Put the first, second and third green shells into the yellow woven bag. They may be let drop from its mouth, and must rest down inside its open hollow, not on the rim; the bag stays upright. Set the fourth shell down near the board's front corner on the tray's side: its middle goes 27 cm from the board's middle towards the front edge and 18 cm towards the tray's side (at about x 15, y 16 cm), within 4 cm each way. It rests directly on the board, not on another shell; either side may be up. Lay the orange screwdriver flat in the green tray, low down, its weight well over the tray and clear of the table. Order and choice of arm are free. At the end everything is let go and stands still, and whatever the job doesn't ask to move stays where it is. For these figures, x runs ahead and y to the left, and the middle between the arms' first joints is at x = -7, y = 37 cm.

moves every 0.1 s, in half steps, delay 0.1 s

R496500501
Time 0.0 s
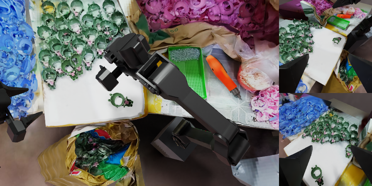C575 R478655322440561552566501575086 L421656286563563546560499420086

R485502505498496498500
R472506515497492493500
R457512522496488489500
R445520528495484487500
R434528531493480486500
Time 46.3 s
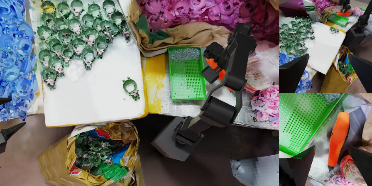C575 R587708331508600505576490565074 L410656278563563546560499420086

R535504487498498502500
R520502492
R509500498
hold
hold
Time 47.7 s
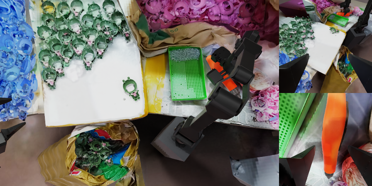C575 R595722332507600503585492553074 L410656278563563546560499420086

R502508500
hold
hold
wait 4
R500500500500500500460
R500500500500500500460
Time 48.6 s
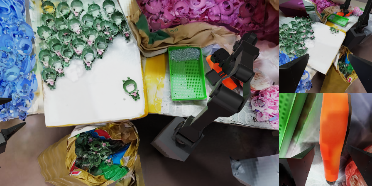C575 R595723332508600503585492552059 L410656278563563546560499420086

R500500500498500500460
R500500500500500500460
R500500500500502500460
R500500500500500500460
R500488502500500500460
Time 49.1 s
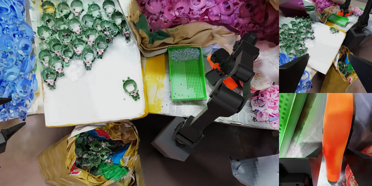C575 R595723332508600503585492552040 L410656278563563546560499420086

R500478500
R502472502
R502470502
R502468502
R500468500
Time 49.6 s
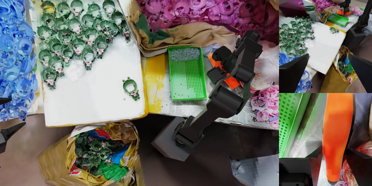C575 R595717332507600502585493552040 L410656278563563546560499420086

R500470500
R502470502
R502470502
R502468502
R500480502
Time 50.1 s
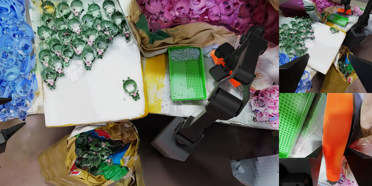C575 R595710332507600502585493552040 L410656278563563546560499420086

R500492500
hold
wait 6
R491500504
R466500516
R431502527500502500490
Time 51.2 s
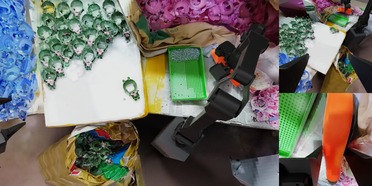C575 R592709333508600503585492552040 L410656278563563546560499420086

R401504533500504500490
R382506529500506502490
R375504521500506500490
R378504510498506500490
R391504502
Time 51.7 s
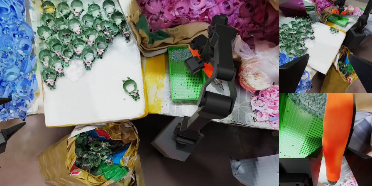C575 R564710340509600502587491548040 L410656278563563546560499420086

R417502495500504500490
R448502495
R480502496
hold
hold
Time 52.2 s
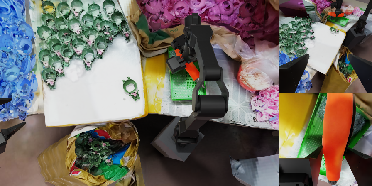C575 R553710339510600502588491546040 L410656278563563546560499420086

hold
hold
R500520502
R502554498
R502562498
R503536496
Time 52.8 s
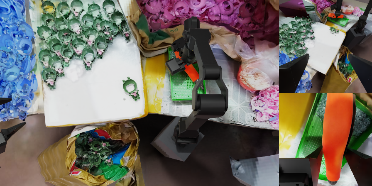C575 R553718339510600502588491546040 L410656278563563546560499420086

R500508500
hold
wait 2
R500500500500500500531
R500500500500500500531
R500498500500500500529
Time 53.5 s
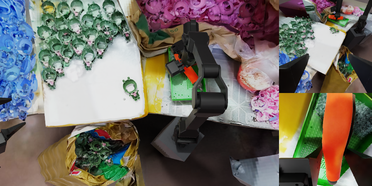C575 R553719339510599502588490546062 L410656278563563546560499420086

R500500500500500500508
R500488500
R498478500
R498470500
R496470497
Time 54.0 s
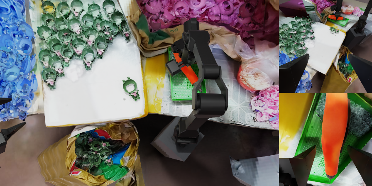C575 R553715339510599502588490547070 L410656278563563546560499420086

R498482498
R498484498
R498476500
R498480500
R498480500
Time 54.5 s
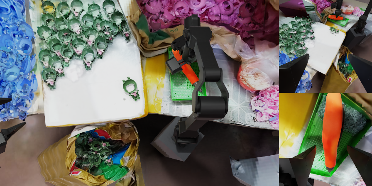C575 R552710338510599502588490547070 L410656278563563546560499420086

R498478500
R498482500
R498482498
R498476500
R498480500
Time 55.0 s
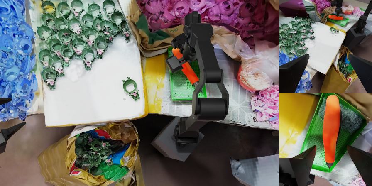C575 R552705339510599502588490547070 L410656278563563546560499420086

R500492500
hold
hold
hold
hold
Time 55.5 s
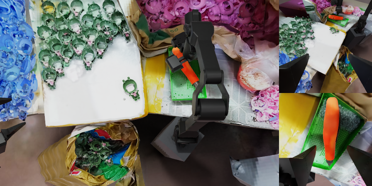C575 R552704338510599502588490547070 L410656278563563546560499420086

hold
hold
hold
hold
hold
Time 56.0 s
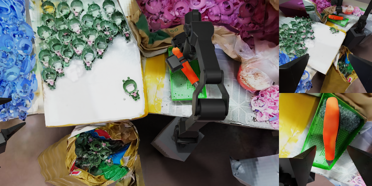C575 R552704338510599502588490547070 L410656278563563546560499420086

hold
hold
hold
hold
hold
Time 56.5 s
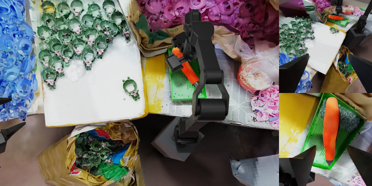C575 R552704338510599502588490547070 L410655278563563546560499420086

done
